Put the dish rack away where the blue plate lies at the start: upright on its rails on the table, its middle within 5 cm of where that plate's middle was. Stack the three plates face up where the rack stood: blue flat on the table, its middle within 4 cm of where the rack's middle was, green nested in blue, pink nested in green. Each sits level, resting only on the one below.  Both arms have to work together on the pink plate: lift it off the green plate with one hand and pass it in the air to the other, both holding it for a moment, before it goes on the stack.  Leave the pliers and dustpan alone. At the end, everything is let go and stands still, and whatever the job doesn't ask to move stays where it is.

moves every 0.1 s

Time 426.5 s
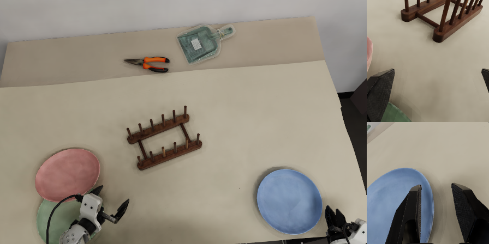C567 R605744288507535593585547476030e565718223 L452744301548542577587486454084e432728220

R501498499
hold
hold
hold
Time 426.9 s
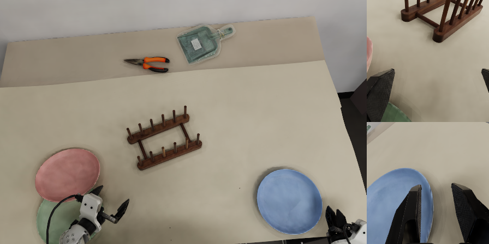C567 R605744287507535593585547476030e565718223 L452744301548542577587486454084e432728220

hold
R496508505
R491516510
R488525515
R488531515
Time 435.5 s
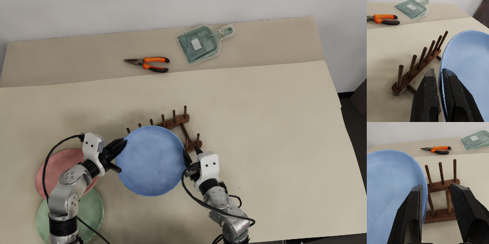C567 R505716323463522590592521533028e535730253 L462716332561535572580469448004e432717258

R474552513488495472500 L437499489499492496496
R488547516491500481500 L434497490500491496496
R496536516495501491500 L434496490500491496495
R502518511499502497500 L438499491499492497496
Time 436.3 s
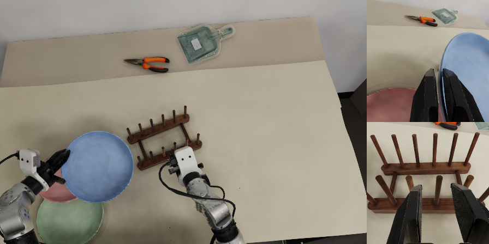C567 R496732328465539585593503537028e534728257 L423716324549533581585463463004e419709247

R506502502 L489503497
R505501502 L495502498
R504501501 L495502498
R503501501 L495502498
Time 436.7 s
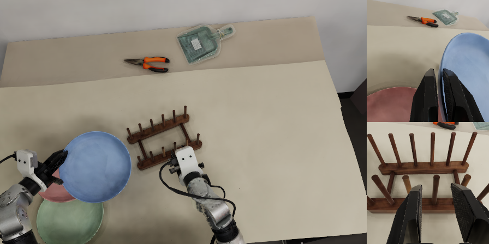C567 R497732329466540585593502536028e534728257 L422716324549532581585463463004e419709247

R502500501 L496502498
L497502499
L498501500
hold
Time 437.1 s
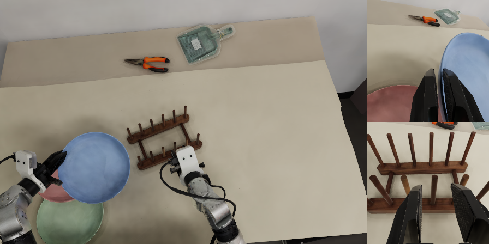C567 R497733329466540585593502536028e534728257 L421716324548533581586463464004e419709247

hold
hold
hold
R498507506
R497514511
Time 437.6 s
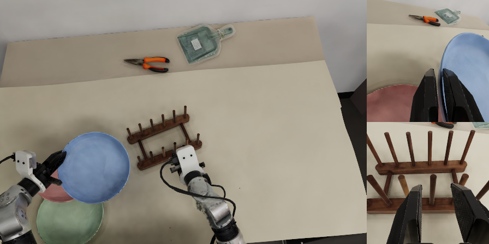C567 R497734330467540585594502535028e534728257 L421716324548533581586463464004e419709247

R494522518
R491527522
R492523518
R493517511
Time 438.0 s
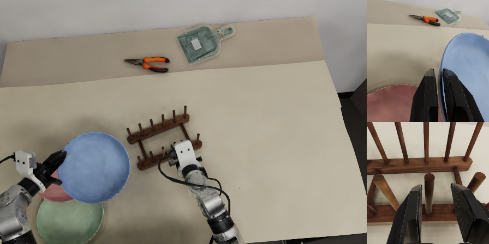C567 R496742337468541586594502534028e533727259 L421716324548533581586463464004e419709247

R493509506
R494505505
R495502503501499500471
R495500501501499500471
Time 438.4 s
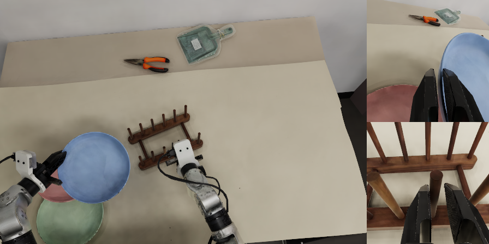C567 R495745338468540586594502535011e532726260 L421716324548533581586463464004e419709247

R495499500500499500485
R496498499500499501494
R496499499500499501494
R496498499500499501494
R497499499
R497499499
R498499500
R498499500
R498499500
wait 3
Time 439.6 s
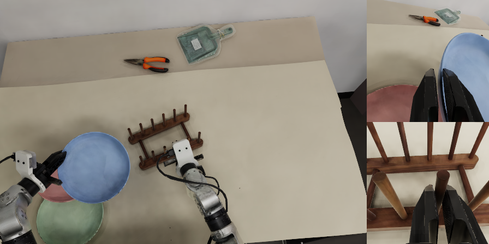C567 R495745338468541585594502535007e532726260 L421716324548533581586463464004e419709247

hold
R501489500
R501479500
R514471493
R528470488502502501494
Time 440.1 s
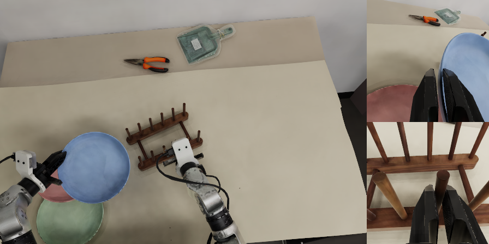C567 R496739336466541585593502537007e534726259 L421716324548533581586463464004e419709247

R547480476501504500494
R556490468501504501494
R563493465501504501494 L508504504498498500496
R562490466502503501494 L515508508497496499496
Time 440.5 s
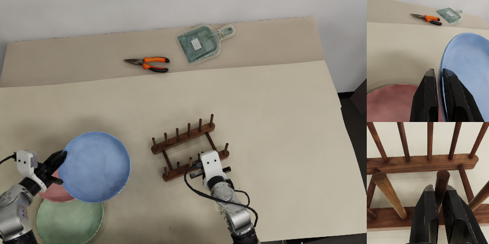C567 R516738325470543585595501532007e546728248 L422718325547535581586463466004e420710248

R561489466503503501494 L533514516495493497496
R563491466503504501494 L546518522494490496496
R564490467504504502494 L555521526493488495496
R565488468504504501494 L555522527492487496496
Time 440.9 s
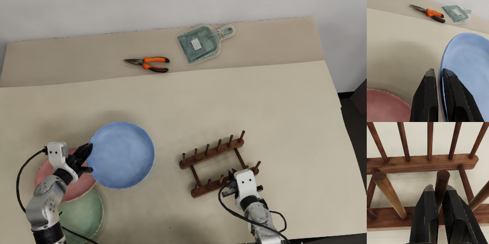C567 R538738312472543586596503529007e557726232 L438725333539539584587455481004e430719254

R567488467504505500494 L556524528491486496496
R568488467504505500494 L555525529491486497496
R571490467504505499494 L553528527491487498496
R573491466503505499494 L548530527492487499496
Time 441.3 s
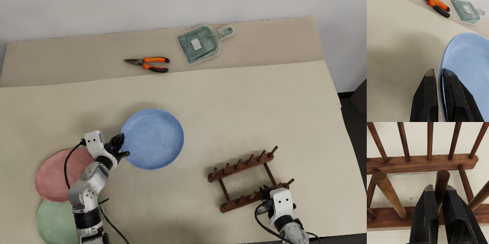C567 R556737301474542587596505527007e562720218 L456734342529545584586448498004e446723261

R573491465503506497494 L535535519495491500496
R574492464502506497494 L522539512498495502496
R563498469502505497494 L511534506500498502496
R552504474501505497494 L510527502
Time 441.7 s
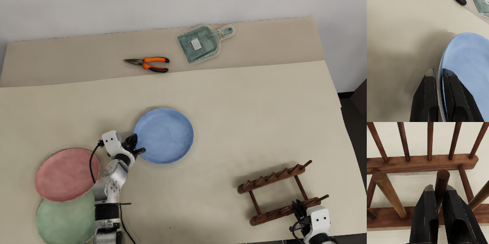C567 R579738290477540589597505523007e563716213 L463749347520551584585448511004e454723263

R533513483500504497494 L509518501
R521518490500503496494 L510512501502503501496
R512517494500502497494 L510506501502503501496
R509516493499502498494 L511501500501503502496
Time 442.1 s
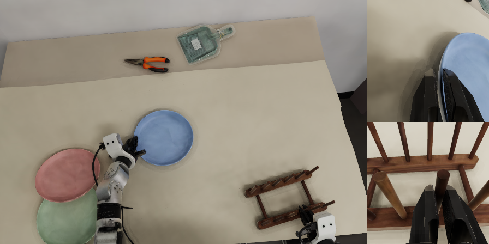C567 R584744289478539589597504522007e563717215 L462753348521549585584447510004e455723263

R509507493499502498494 L511501499500503502520
R509504493498503498494 L510501499500503502520
R509504492497503499523 L510501499500503501514
R509503492497503499523 L511499499
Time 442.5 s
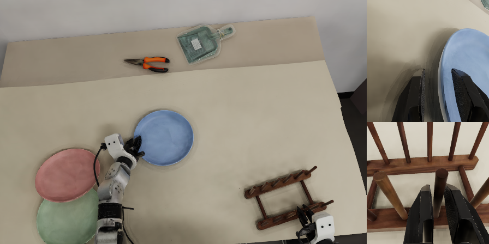C567 R583744289478538590597503523019e562718215 L464754347521550584585448510023e455723263

R509503492498503499516 L508498500
R509502493498503499500 L504497501
R508500495499503498500 L502499500
R506499496
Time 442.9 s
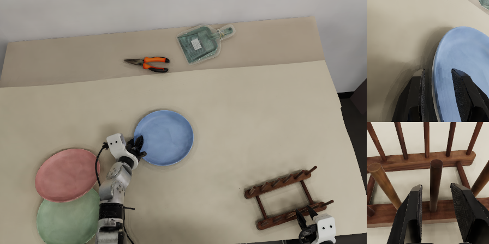C567 R585745288479539589598503522028e562718215 L465753347522550584585448508023e455723263

R504499498
hold
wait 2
R500490499 L494492496
R501480497 L489484492
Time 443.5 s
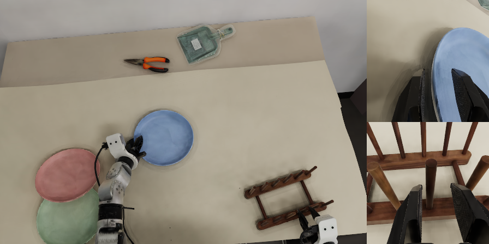C567 R586744287481541589598501521028e563716213 L464752347522550584586449508023e454724262

R499462495 L471474483499499500505
R497449494501500502500 L456468478498497500505
R479454504501500506500 L443469474496496500500
R464464515501501509500 L440473473495496500500
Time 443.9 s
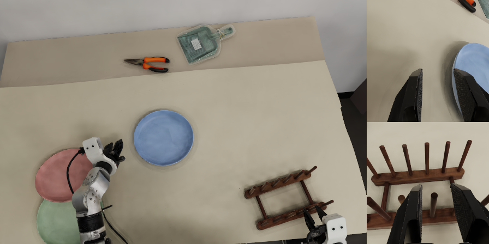C567 R583729286480540589598503520028e565711210 L447742339516553583586452514027e446726258

R447476524500501512500 L436481471494496500500
R439483527499502513500 L435485471494496499500
R433488529498501514500 L433491471494495499500
R432493527497501514500 L433494471494495498500
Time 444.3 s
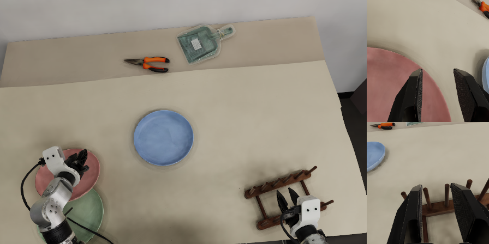C567 R566721295479536591597514517028e565714214 L426736330510558581587455521027e434722255

R430499527495500514500 L432502470494495498500
R429503526494500514500 L432505470494495498500
R428507526494499514500 L434508473494494499500
R426509526494498514500 L437509475495494500500
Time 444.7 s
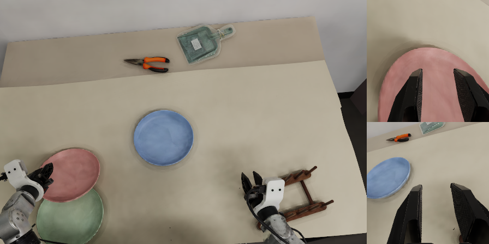C567 R540719307476534591594532513028e558725233 L400737318505565576585458530027e421712248

R430509525495498512500 L451510479496495500500
R434507524497498511500 L463507484497496500500
R450508518497498508500 L480503491
R465506514498499505500 L487501493
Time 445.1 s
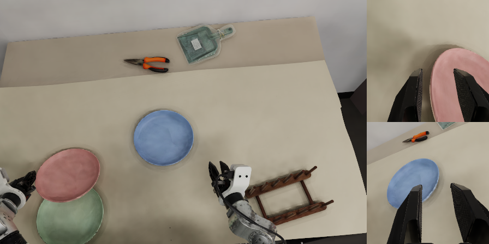C567 R521720315472533590589544512028e548730243 L390739314503567574585459534027e418706248

R479504507499498502500 L493500495
R486501503 L493498496
R490499500 L493497497
R490499500500497501500 L493498497
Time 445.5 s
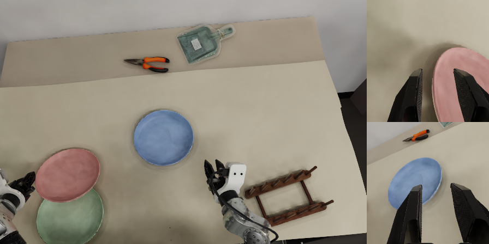C567 R519721316472534590589545511028e546730244 L389739313503567574584459534027e418706248

R490499500 L495498498
R490499500 L497498499
R492499500 L499498499
R495499500
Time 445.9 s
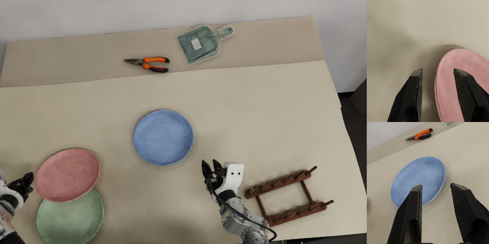C567 R517721316470534589588545512028e546730245 L388739313502567574584459535027e418705248

R497500500
hold
hold
hold
hold
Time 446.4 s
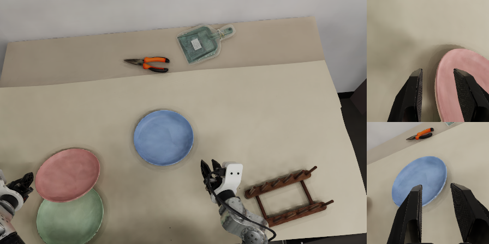C567 R517721316470534589588545513028e545730245 L388739313502567574584459535027e418705248

L504509500
L509517501501500502500
L511522503
L512520507
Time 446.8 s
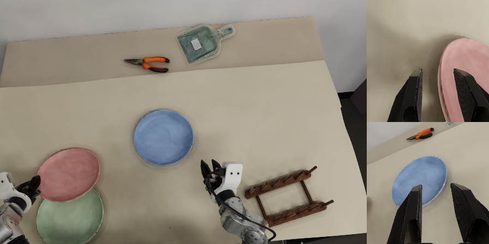C567 R517721316470534589588546513028e545730245 L391746313502568574585460535027e419710246

L507513507
L504510504
L500505501500500501472
L500504500499500501472
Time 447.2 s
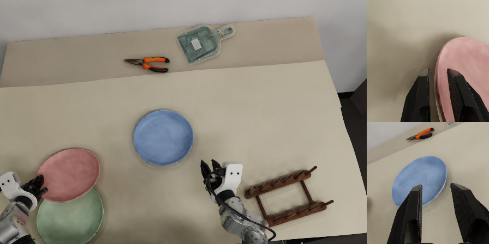C567 R516721316470534589588546513028e545730245 L393748314501566575585459534009e421713246

L500503500499500501486
L501501500500500500495
L501501500500501500495
L501501501500501500495
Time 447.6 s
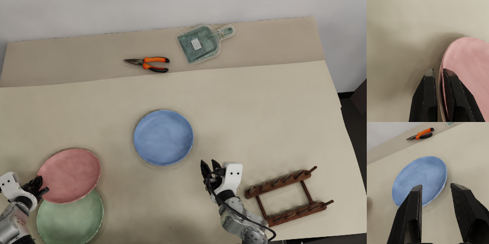C567 R516721316470534589588546513028e545730245 L393749314501566575585460534005e421713246

hold
hold
hold
hold
L500490500
